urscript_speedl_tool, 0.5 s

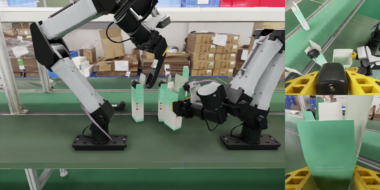R 143 278 660, -54 12 83, 84 -2 55, 39. L 58 77 646, 63 59 51, 58 8 -81, 34. Camera 420, 0 35 94, 100 0 0

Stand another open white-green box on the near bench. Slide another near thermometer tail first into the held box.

speedl(in_tool([-0.039, -0.041, 0.013, 0.20, -0.08, -0.04]), a=5) # right
rq_move(152) # right
speedl(in_tool([0.020, 0.044, 0.001, -0.09, 0.60, -0.09]), a=5) # left
rq_move(255) # left
